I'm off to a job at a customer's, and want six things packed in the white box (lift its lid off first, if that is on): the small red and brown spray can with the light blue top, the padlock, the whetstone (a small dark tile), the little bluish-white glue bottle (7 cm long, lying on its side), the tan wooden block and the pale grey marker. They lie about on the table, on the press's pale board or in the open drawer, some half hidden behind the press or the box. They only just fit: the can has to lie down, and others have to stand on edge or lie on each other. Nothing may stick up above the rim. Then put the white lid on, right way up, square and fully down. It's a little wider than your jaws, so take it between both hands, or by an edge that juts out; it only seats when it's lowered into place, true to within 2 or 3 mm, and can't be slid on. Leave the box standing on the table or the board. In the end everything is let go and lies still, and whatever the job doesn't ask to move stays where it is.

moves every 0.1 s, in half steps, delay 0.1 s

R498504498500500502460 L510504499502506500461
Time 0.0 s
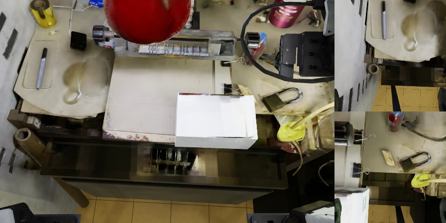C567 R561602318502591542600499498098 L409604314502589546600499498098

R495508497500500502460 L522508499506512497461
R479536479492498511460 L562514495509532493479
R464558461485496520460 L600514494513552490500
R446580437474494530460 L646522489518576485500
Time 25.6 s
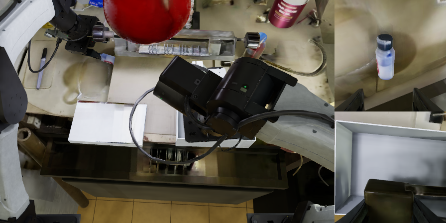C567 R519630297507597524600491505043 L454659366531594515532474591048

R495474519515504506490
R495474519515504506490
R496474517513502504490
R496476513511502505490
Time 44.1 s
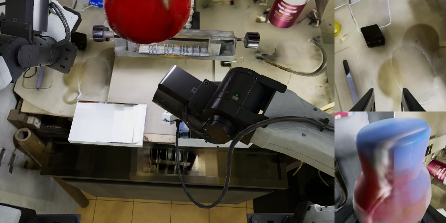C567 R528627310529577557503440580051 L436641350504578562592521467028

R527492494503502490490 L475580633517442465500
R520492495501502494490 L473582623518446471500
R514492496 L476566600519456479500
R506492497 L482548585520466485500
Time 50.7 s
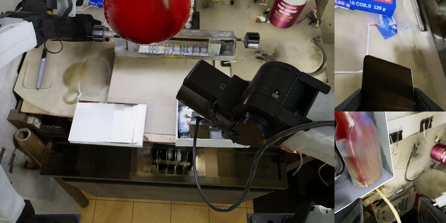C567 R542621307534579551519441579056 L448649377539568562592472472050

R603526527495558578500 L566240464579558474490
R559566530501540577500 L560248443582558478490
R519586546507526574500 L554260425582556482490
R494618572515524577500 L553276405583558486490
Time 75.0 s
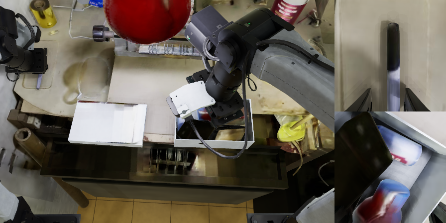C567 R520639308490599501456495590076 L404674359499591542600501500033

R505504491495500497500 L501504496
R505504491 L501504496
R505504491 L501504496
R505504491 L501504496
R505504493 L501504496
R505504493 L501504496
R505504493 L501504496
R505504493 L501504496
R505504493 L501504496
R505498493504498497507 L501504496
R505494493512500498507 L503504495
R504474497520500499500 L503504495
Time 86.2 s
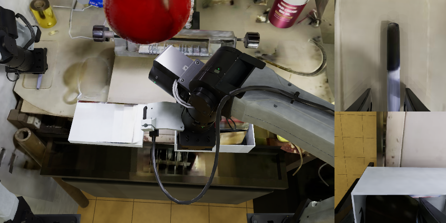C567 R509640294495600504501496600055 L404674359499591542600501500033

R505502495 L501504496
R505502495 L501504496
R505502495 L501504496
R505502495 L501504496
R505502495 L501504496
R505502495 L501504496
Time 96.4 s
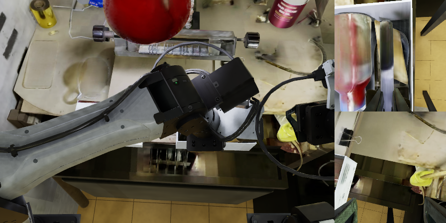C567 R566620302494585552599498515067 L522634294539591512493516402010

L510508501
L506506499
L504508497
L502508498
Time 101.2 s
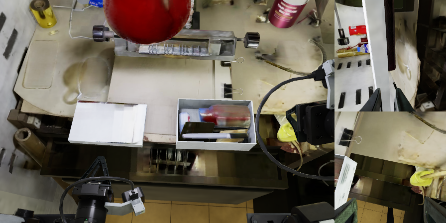C567 R566620302494585552599498515067 L461644282506527596493596474015

L499478504510504497500
L498482502508504497500
L498488502506502499500
L498494500
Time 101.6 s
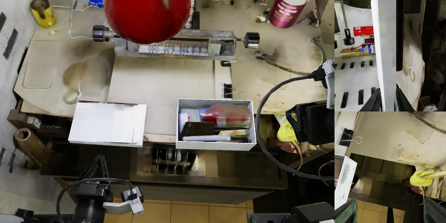C567 R566620302494585552599498515067 L461642283508523597495597477015

hold
hold
hold
hold
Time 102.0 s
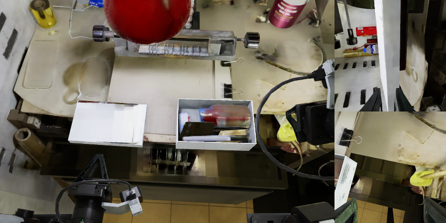C567 R566620302494585552599498515067 L461641283508522597495598479015

hold
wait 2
L503502504498500500528
L501504508498500500528
L503508522500500500516
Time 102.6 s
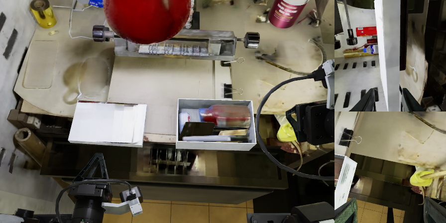C567 R566620302494585552599498515067 L461641283509522597495598478035

L501514534
L506516542
L518514538
L529508530502506500500
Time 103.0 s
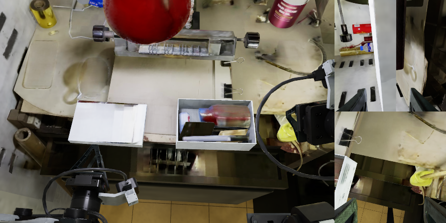C567 R566620302494585552599498515067 L458644288507523597495597477043

L532502524502506500500
L531498518502506498500
L527498516499504496500
L522500511499504496500
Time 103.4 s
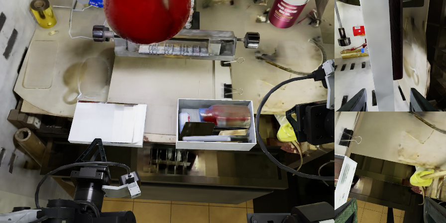C567 R566620302494585552599498515067 L459645291507522597492597479043

L519500507497504494500
L517500504497504492500
L514500502497502492500
L510500503497502492500
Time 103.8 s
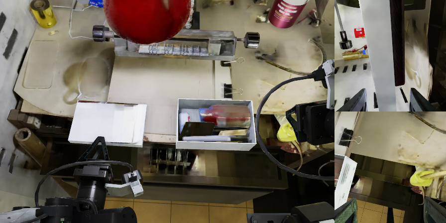C567 R566620302494585552599498515067 L460645292508521597491597480043

L510502503497502492500
L508502503497502494500
L506502501
L504500499
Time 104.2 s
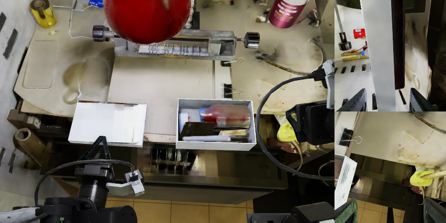C567 R566620302494585552599498515067 L461645292509522597493597479043

hold
hold
hold
hold
L500500500500500500466
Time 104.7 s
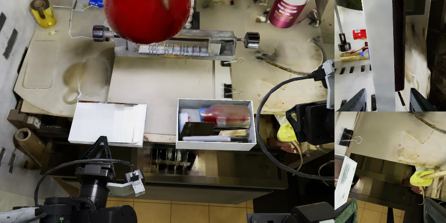C567 R566620302494585552599498515067 L462645292509522597493597478043

L500500500500500500466
L500500500500500500481
L498502500498500502491
L498502500498500502491
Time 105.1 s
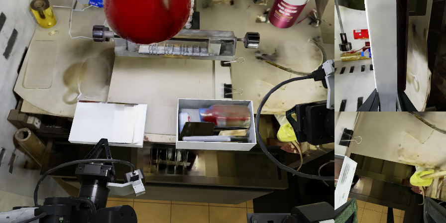C567 R566620302494585552599498515067 L462645292510522597495598479018

L498502500498500502491
L502494500
L506486499
L518458495500500500490
L529430494
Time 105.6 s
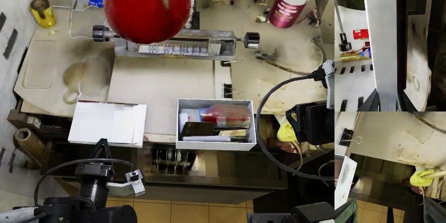C567 R566620302494585552599498515067 L462644292509523597493597478018

L555394490
L569374488
L589386489500498500490
L598406492499496504490
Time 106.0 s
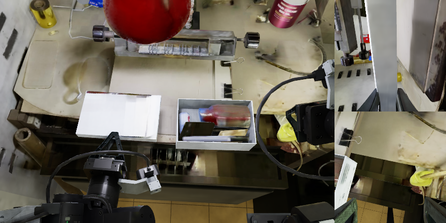C567 R566620302494585552599498515067 L472629291510524597496597477018

L610442494497494507490
L620464495495496507490
L626484494494496503490
L630494493494498501490
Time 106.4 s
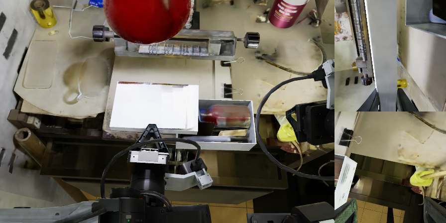C567 R566620302494585552599498515067 L492619291507527596494596474018

L626504494
L620512493496498499490
L596518494
L576520493
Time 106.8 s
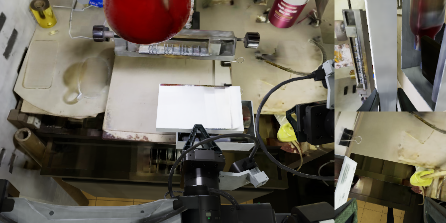C567 R566620302494585552599498515067 L514621291506530595495595470018

L546518493
L531512493
L519506493
L515500494
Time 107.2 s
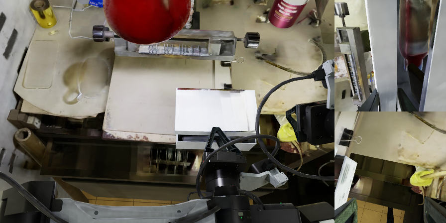C567 R566620302494585552599498515067 L521624291505531595494595469018

L511498494
L511496494
L511496494
L511496494
L509498495
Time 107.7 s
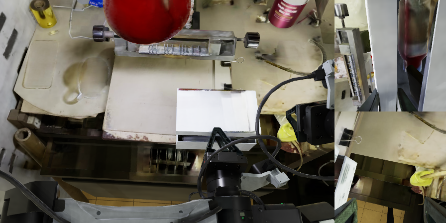C567 R566620302494585552599498515067 L521624291506531595495595469018

L506498497
hold
L500494502
L500494502
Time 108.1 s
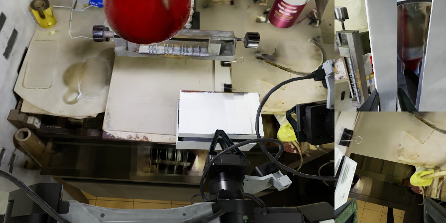C567 R566620302494585552599498515067 L522625290506531595495595469018

L500494502
hold
hold
hold
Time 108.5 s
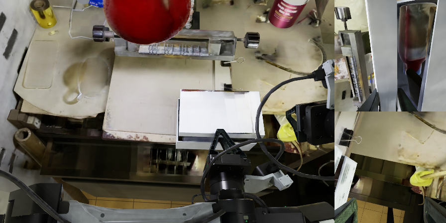C567 R566620302494585552599498515067 L523624290506530595496595470018

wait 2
L498504498
L498504498
L497514496
L497522494
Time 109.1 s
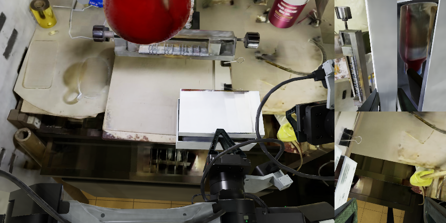C567 R566620302494585552599498515067 L523624290506530595496595470018

L497530494
L495536495
L495532497
L498524498
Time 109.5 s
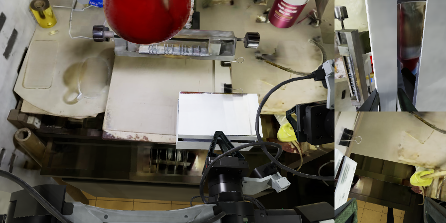C567 R566620302494585552599498515067 L522626290506530595495595470018

L498518498
L498514498
L496514499
L496512499
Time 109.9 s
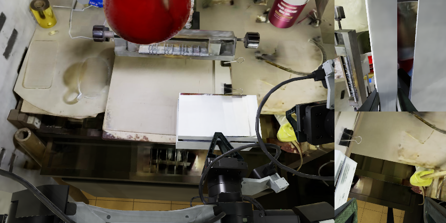C567 R566620302494585552599498515067 L522627290506530595495595470018

L496512499
L498510498
L500504498
hold
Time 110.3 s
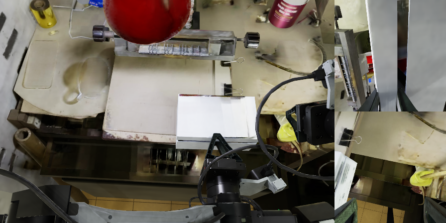C567 R566620302494585552599498515067 L522629289506530595495595470018

hold
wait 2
L500502500498500500514
L498502500498500502506
hold
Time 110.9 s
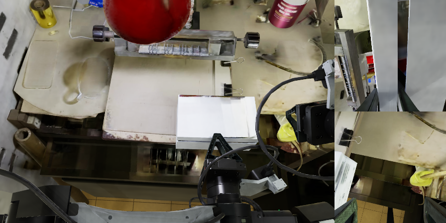C567 R566620302494585552599498515067 L522629289506530595495595470024

hold
hold
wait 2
L499502496496500501500
L501502494492500499500
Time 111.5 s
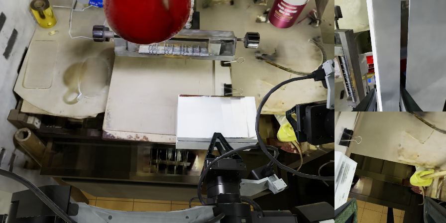C567 R566620302494585552599498515067 L522629289506530595495595470024

L501502490488500500500
L502500488486500500500
L504500487486500500500
L502502486486500500500
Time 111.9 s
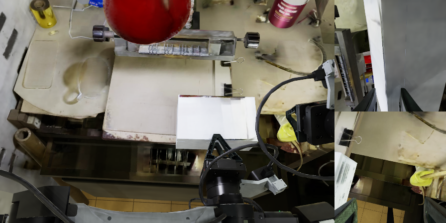C567 R566620302494585552599498515067 L522629288506533594495594467024

L501504480486502500500
L500502474486504500500
L501498467486504500500
L501492465484504500500
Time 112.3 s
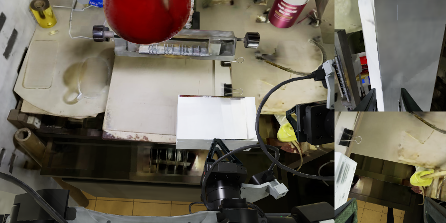C567 R566620302494585552599498515067 L522629285506538592494592462024

L500482460488506498500
L497482454492506499500
L493482452494506501500
L494478458496506499500
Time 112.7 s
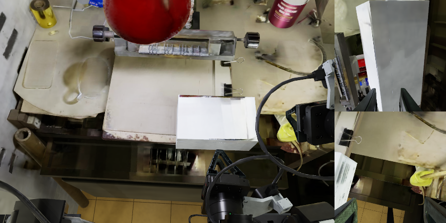C567 R566620302494585552599498515067 L522628279510542590492591459024

L495482477
L493488491
L495488497
L496488501
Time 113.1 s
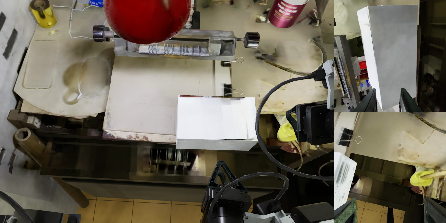C567 R566620302494585552599498515067 L522627274512542590490591459024

L496488501
L498488500
L498488500
L498488500
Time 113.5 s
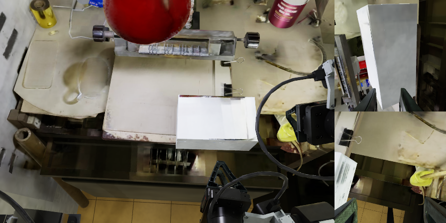C567 R566620302494585552599498515067 L522626274512543590490590458024

L498492502
L498494502
L498494502
L498492502
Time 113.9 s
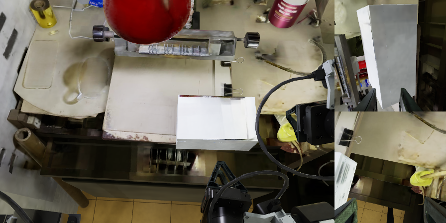C567 R566620302494585552599498515067 L522626274512543589491590458024

L498492502
L498494502
hold
hold
hold
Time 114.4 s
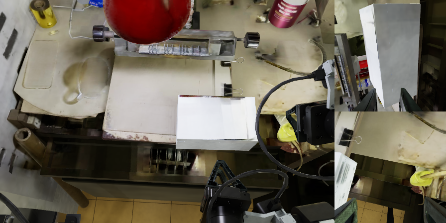C567 R566620302494585552599498515067 L521625274512543589492590457024

hold
hold
hold
hold
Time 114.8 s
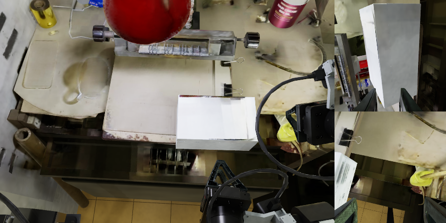C567 R566620302494585552599498515067 L521625274512543589492590457024

hold
hold
hold
hold
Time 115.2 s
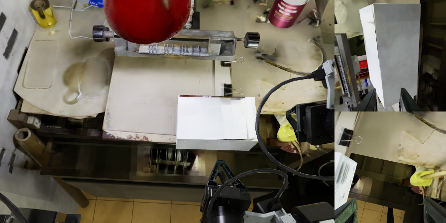C567 R566620302494585552599498515067 L521625274512543589492590457024

hold
hold
hold
